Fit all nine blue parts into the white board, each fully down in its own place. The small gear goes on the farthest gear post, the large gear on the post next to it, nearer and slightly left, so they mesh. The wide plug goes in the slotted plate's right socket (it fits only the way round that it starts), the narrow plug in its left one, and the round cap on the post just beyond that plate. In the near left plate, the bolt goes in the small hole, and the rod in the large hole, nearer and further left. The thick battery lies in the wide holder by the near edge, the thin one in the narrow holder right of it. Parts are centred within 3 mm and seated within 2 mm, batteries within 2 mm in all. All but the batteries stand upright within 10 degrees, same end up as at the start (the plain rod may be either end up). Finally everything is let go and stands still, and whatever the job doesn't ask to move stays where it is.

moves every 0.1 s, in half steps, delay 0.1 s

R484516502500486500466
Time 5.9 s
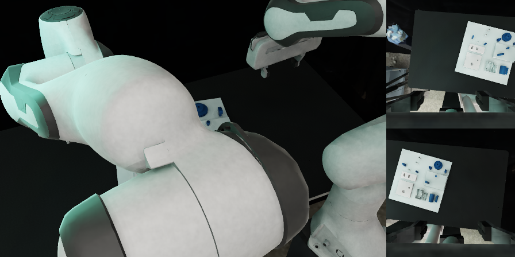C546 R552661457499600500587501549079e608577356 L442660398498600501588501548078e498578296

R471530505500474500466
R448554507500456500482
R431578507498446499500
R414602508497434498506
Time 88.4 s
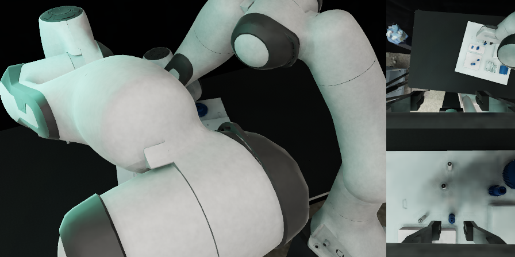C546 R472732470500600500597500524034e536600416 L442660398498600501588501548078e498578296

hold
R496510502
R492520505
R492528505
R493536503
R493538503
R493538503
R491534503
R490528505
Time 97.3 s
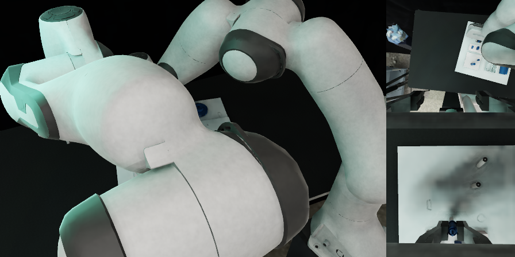C546 R458734467501600500597499523012e530607415 L442660398498600501588501548078e498578296

R496504502
R497504501
R497504501
R499506502
R500506500
R500508500
R500508500
R500508500
R500508500
R500508500
R500508500
R500508500
R500508500
R500508500
R500508500
R500506500
R500506500
R500506500
R500506500
R500508500
R502508501
R502510501
R502510501
R502510501
R502512501
R502512501
R502512501
R502512501
R502512501
R502512501
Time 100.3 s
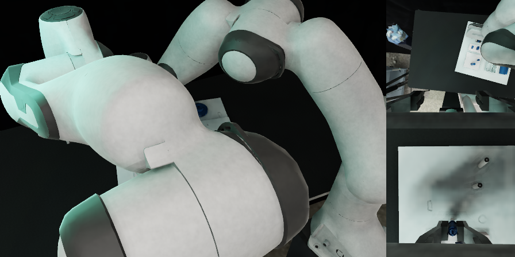C546 R458734467501600500597499523012e530607415 L442660398498600501588501548078e498578296

R502512501
R502512501
R502512501
R502512501
R502512501
R502512501
R502512501
R502512501
R500500500
R500490500
R500484500
R501478498
R501476498
R501474498
R501474498
R501476498
R501478498
R501480498
R503482499
R504482498
R504484498
R504486498
R504486498
R505488496
R505488496
R505488496
R505490496
R505490496
R505490496
R505492496
R505494496
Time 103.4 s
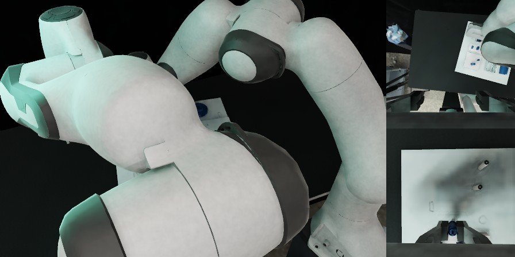C546 R457733467500600501597500523012e530607415 L442660398498600501588501548078e498578296

R508496495
R508498495
R508500495
R505500496
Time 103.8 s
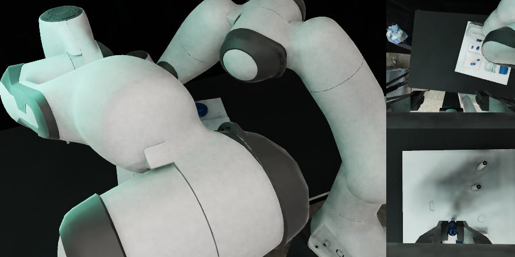C546 R458733467500600500597500523012e530606415 L442660398498600501588501548078e498578296

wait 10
R499502502
hold
hold
R499504502
R499504502
R499504502
R499506502
R499506502
R497506501
R497506501
R497508501
R499508502
R499508502
R499508502
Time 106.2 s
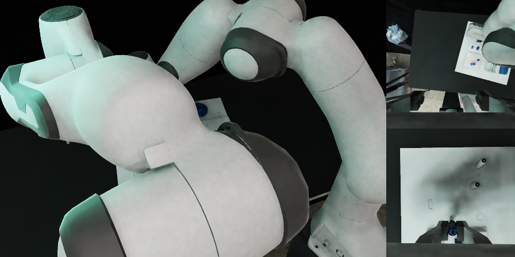C546 R458733467501600500597499523012e531606415 L442660398498600501588501548078e498578296

R498506503
R495504504
R495504504
R495504504
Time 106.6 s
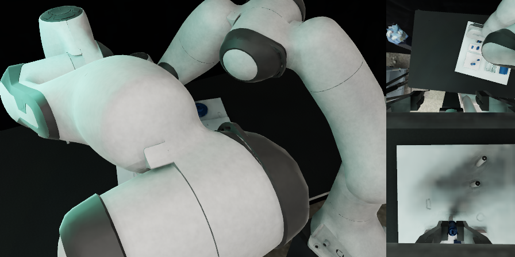C546 R459734467501600499597499523012e530607415 L442660398498600501588501548078e498578296

R496504502
R496504502
R499504502
R500504500
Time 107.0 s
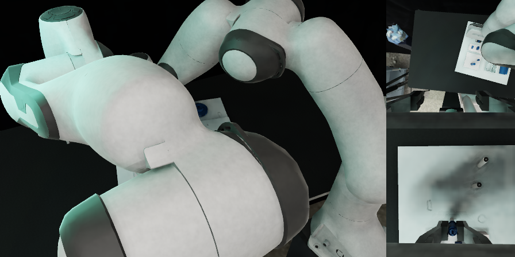C546 R458734467501600500597499523012e530607416 L442660398498600501588501548078e498578296

R500504500
R500504500
hold
hold
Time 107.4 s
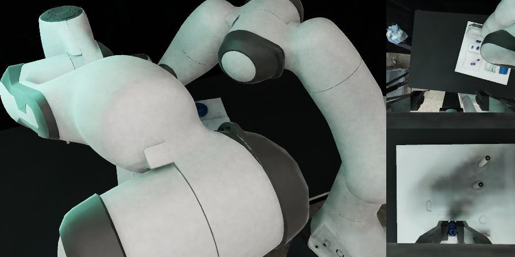C546 R458735467501600500597499523012e530608416 L442660398498600501588501548078e498578296

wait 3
R500498500499500502523
R500498500499500502523
R500498500500500500521
hold
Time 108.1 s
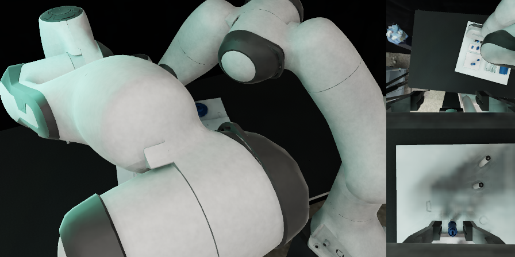C546 R458735467500600500597500523034e530608416 L442660398498600501588501548078e498578296

hold
hold
hold
hold
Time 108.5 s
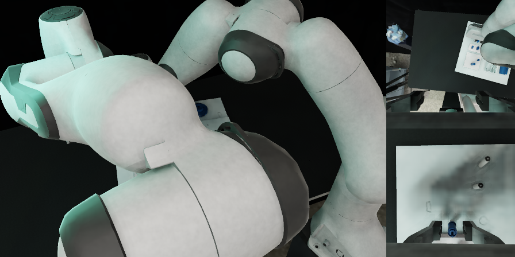C546 R458735467500600500597500522032e530607416 L442660398498600501588501548078e498578296

R502484497
R506470494
R508448495
R509428497
R546426518
R582434539
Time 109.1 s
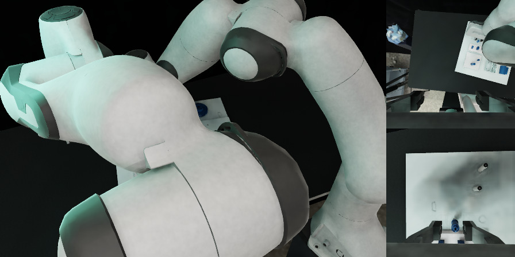C546 R456729468498600500597501522032e532605416 L442660398498600501588501548078e498578296

R621454560
R642472571
R648486573
R643496570
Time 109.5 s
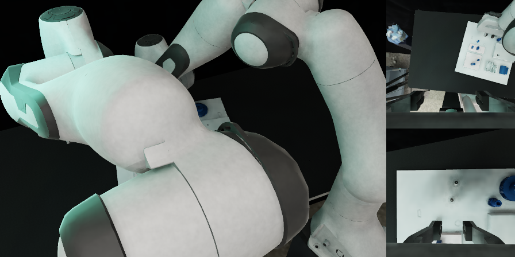C546 R472725480500600500598500522032e538600419 L442660398498600501588501548078e498578296

R618510553
R596522536
R562526514
R536530500
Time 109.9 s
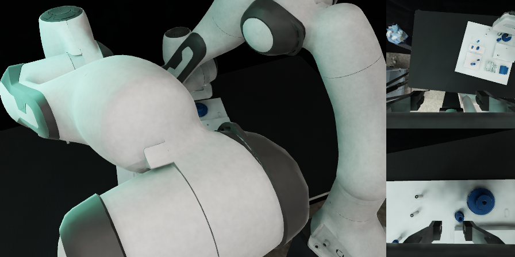C546 R488728489501600500598499522032e543599424 L442660398498600501588501548078e498578296

R516526494
R505524492
R504518493
R503514495
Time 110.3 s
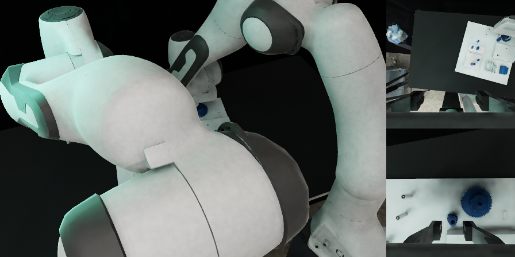C546 R489731489501600500597499523032e543599425 L442660398498600501588501548078e498578296

R505510496
R504508498
R504506498
R504508498
R504508498
R504508498
R504506498
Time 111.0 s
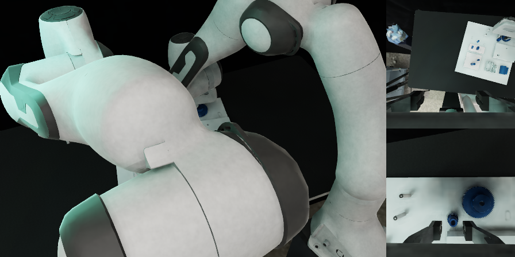C546 R489732489501600500597499523032e542600425 L442660398498600501588501548078e498578296

R504504498
R504500498
hold
hold
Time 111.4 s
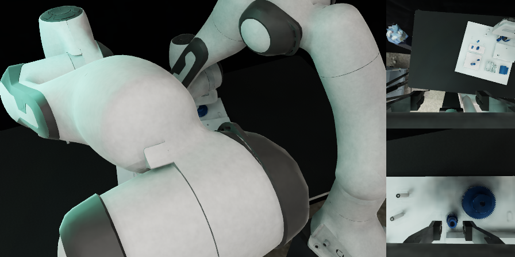C546 R490733489501600500597499523032e542600425 L442660398498600501588501548078e498578296

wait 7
R499502502
R495506504
R496508502
R496512502
R499514502
R499516502
R502518501
R501518503
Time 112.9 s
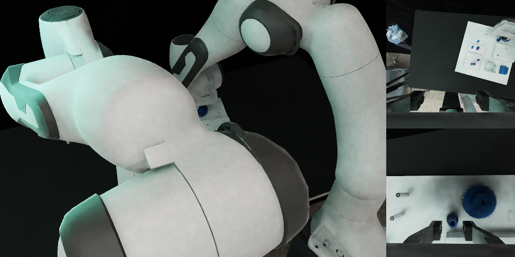C546 R490733488500600500597500523032e542600425 L442660398498600501588501548078e498578296

R499516502
R498516503
R498516503
R498516503
R498518503
R498516503
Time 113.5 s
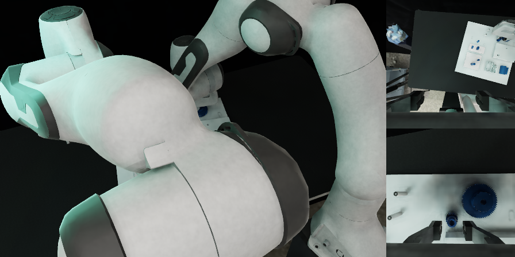C546 R490734488500600500597500523032e542601426 L442660398498600501588501548078e498578296

R497514505
R497508505
R494504506
R494502506
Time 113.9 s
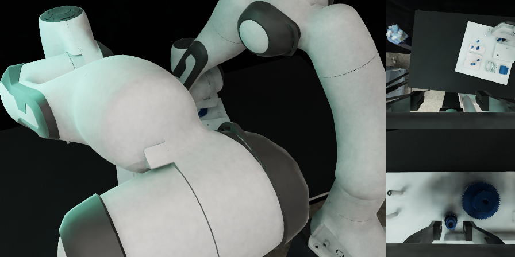C546 R490735488501600500597499523032e542601426 L442660398498600501588501548078e498578296

R494502506
R494502506
R494504506
R497504505
R498504503
hold
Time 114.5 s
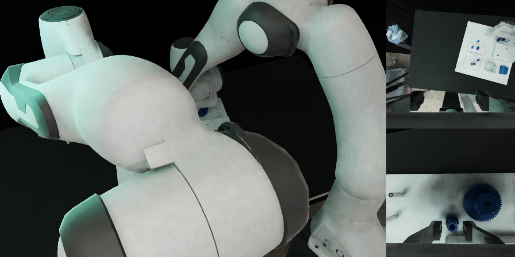C546 R490736488500600500597500523032e541602426 L442660398498600501588501548078e498578296

hold
hold
hold
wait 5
R501498498500500500468
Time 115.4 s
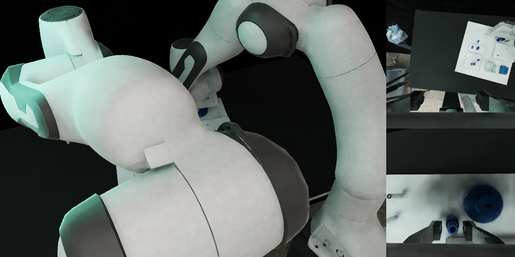C546 R490736489500600500597500523032e541602426 L442660398498600501588501548078e498578296

R501498498500500500468
R501498498500500500483
R501498498500500500487
R501498498500500500487
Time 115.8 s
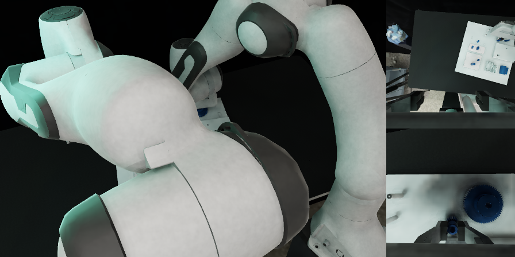C546 R490736489500600500597500523014e541602426 L442660398498600501588501548078e498578296

R501498498500500500487
R503484495
R506472494
R506450494
R506432494
R477428502
R450430510
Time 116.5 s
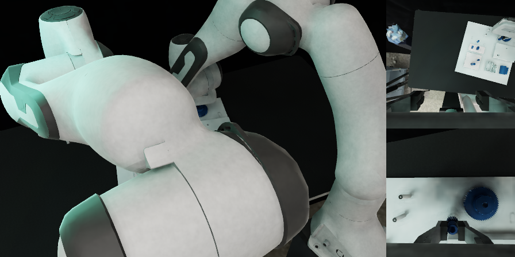C546 R488730489499600500597501523014e542600425 L442660398498600501588501548078e498578296

R416452519
R389474528
R389504530
R397530533503504495490
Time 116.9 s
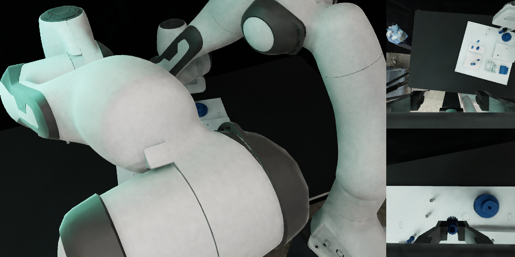C546 R475721491498600498597503524014e541600424 L442660398498600501588501548078e498578296

R425550530503504495490
R449556527503504495490
R472548520503504495490
R485534516503504495490
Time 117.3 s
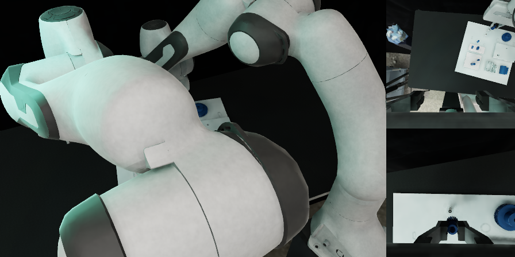C546 R466727493498600498597502525014e536607426 L442660398498600501588501548078e498578296

R491518511503506495490
R493510510503506495490
R495506508503506495490
R496506507503506495490
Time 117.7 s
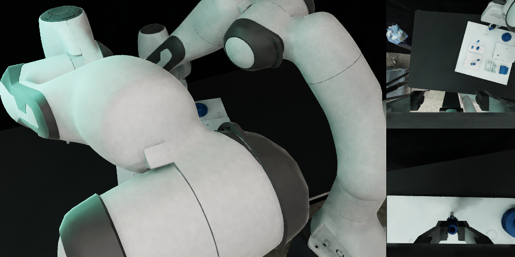C546 R465729494498600498597502525014e535610427 L442660398498600501588501548078e498578296

R497508508505506496490
R498510506505504496490
R498510506505504496490
R498512506505504496490
R497510508505504496490
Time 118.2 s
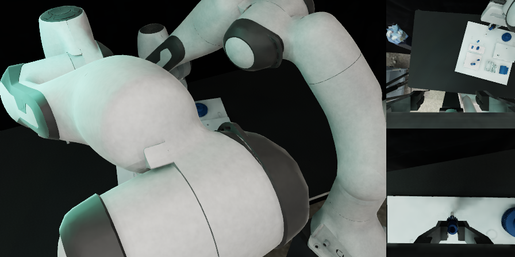C546 R465729494499600498597502524014e535610427 L442660398498600501588501548078e498578296

R496508507
R497506505
R498504506
R499502504
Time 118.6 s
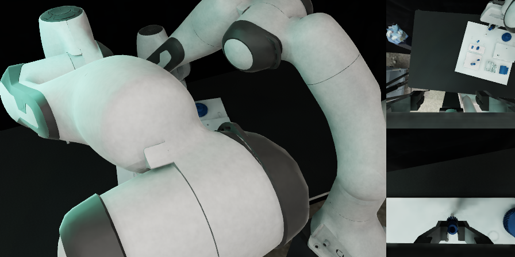C546 R465730494500600499597501523014e534611427 L442660398498600501588501548078e498578296

hold
hold
hold
hold
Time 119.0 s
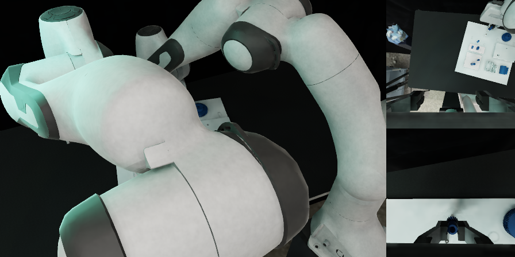C546 R465730495500600500597500523014e534612427 L442660398498600501588501548078e498578296

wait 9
R500502500
hold
hold
hold
R498502499
hold
R498502499
R500502500
R500502500
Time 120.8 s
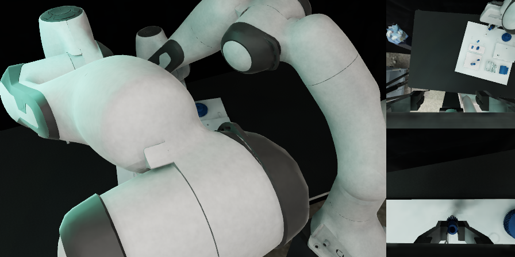C546 R465731495500600500597500523014e534612427 L442660398498600501588501548078e498578296

R500502500
R500502500
R500502500
R500504500
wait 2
R499502502
R497502501
R497504501
R497504501
R497504501
R500504500
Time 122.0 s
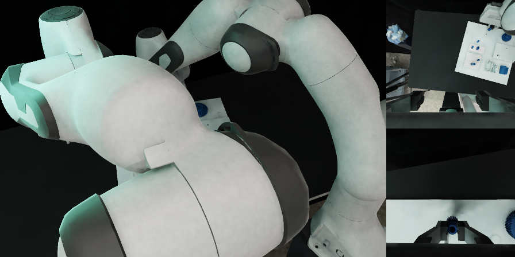C546 R465732495501600500597499523014e533613427 L442660398498600501588501548078e498578296

hold
hold
hold
hold
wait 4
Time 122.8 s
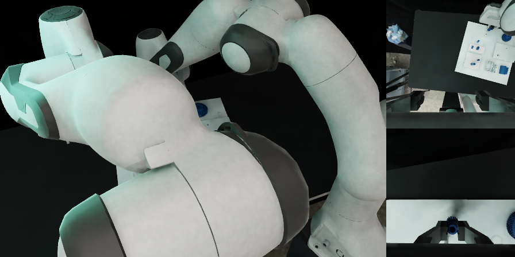C546 R465733495501600500597499523014e533613427 L442660398498600501588501548078e498578296

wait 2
R497500501
R496502502
R497504501
R499506502
R499508502
R499508502
R499510502
R499510502
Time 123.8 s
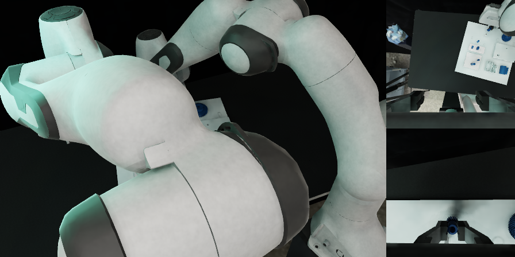C546 R465734495501600500597499523014e533614428 L442660398498600501588501548078e498578296

R499510502
R497510501
R496508502
R496508502
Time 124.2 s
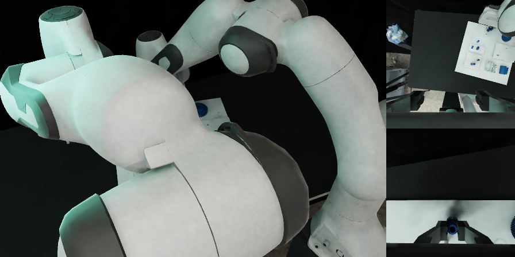C546 R465735495501600500597499523014e533614428 L442660398498600501588501548078e498578296

R499508502
R499506502
R499506502
R497506501
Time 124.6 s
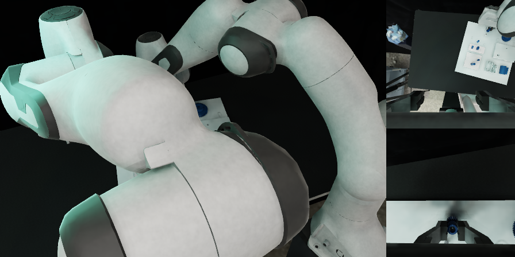C546 R465736495501600500597499523014e532615428 L442660398498600501588501548078e498578296

R496506502
R496504502
R499504502
hold
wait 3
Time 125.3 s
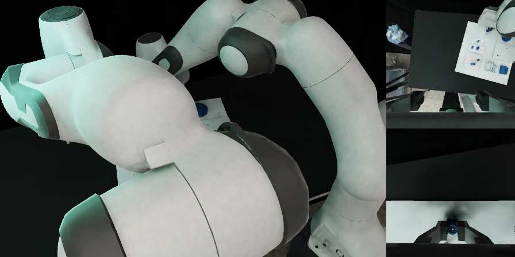C546 R465736495501600500597499523014e532615428 L442660398498600501588501548078e498578296

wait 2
R499500502499500502522
R499500502499500502522
R499500502499500502521
hold
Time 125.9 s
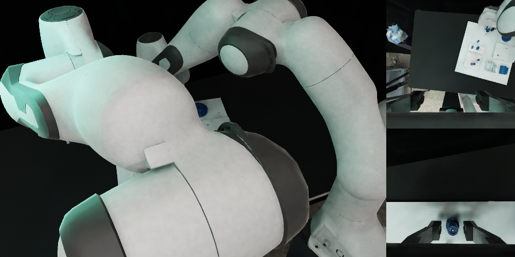C546 R465736496500600500597500522037e533615429 L442660398498600501588501548078e498578296

R499500494
R499500494
R499500494
hold
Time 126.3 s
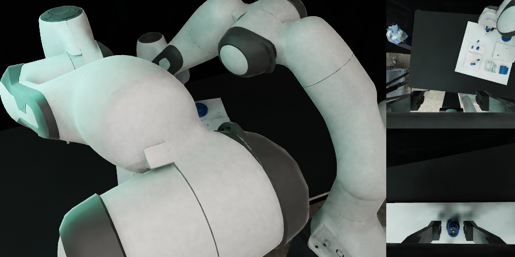C546 R464736495500600500597500522034e533616429 L442660398498600501588501548078e498578296

R505484496
R508470495
R521452497
R534434499
R579436504499498497518
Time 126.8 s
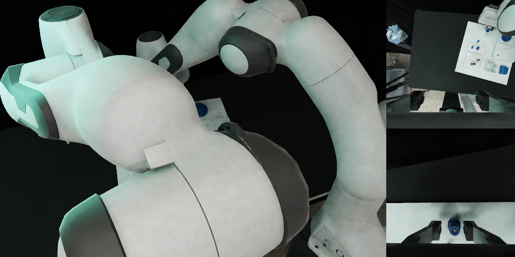C546 R464734496498600501598501522034e534614429 L442660398498600501588501548078e498578296

R622444503498498496518
R655462504498498496509
R671474502
R657486498
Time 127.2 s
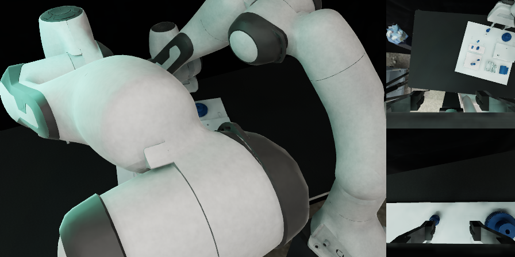C546 R477729499500600500598500522051e539608429 L442660398498600501588501548078e498578296

R640494491
R601500485
R571504479
R540504479
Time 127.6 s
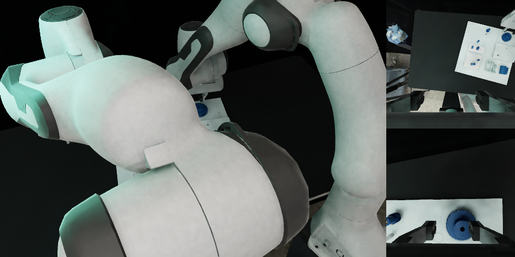C546 R497731502500600500598500522050e546602431 L442660398498600501588501548078e498578296

R523502479
R514496483
R510494485
R509492487
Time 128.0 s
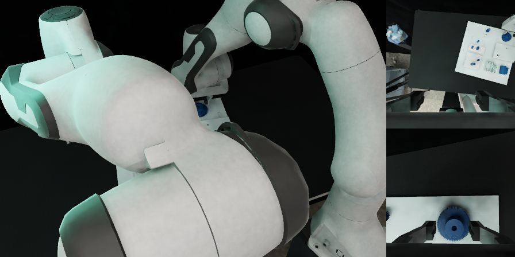C546 R499733501500600500598500522050e546602431 L442660398498600501588501548078e498578296

R509494487
R509494487
R509496487
R509494487
R507492490
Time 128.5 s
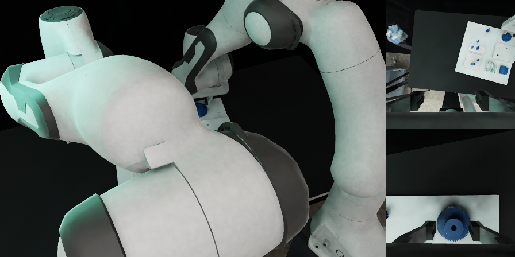C546 R499733500500600500597500522050e546602431 L442660398498600501588501548078e498578296

R505490492
R504488493
R504488493
R503492495
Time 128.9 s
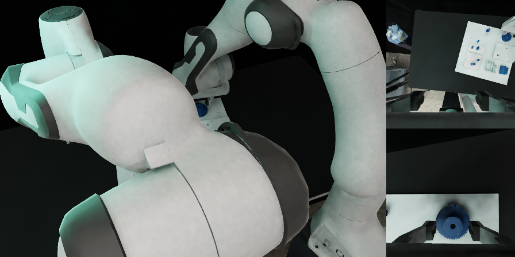C546 R500733500500600500597500523050e547601431 L442660398498600501588501548078e498578296

R502496497
hold
hold
R497504501
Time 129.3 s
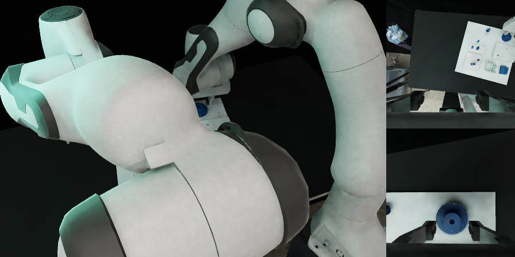C546 R500732499500600500597500523050e547600430 L442660398498600501588501548078e498578296

R497504501
R499504502
R499504502
R499504502
R498504503
R498504503
R497508505
R495512508
R495516508
R496518507
R496520507
R497518505
R497516505
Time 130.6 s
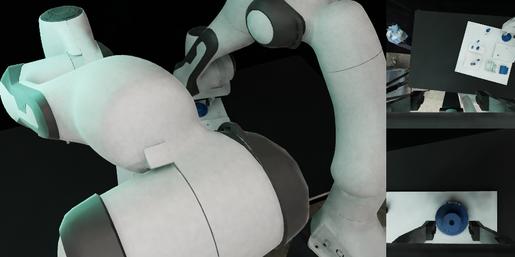C546 R500733499500600500597500523050e547601431 L442660398498600501588501548078e498578296

R495512504
R495512504
R496510507
R496510507
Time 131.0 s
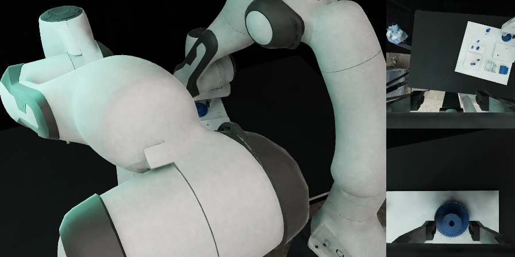C546 R500734499500600500597500523050e546601431 L442660398498600501588501548078e498578296

R496510507
R497510505
R497512505
R497510505
R496508507
R496506507
R496504507
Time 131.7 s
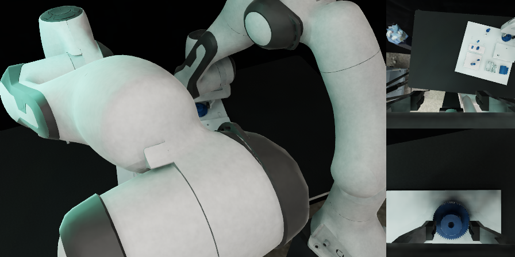C546 R500735499500600500597500523050e546602431 L442660398498600501588501548078e498578296

R497502505
R498502503
hold
hold
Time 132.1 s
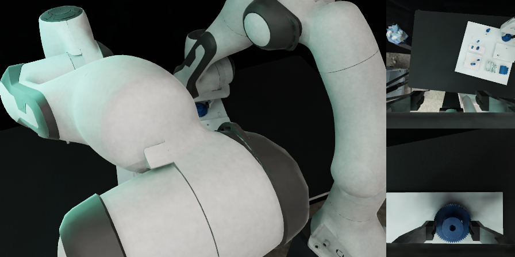C546 R500736499500600500597500523050e546603432 L442660398498600501588501548078e498578296

hold
hold
hold
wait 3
R501498498498500499460
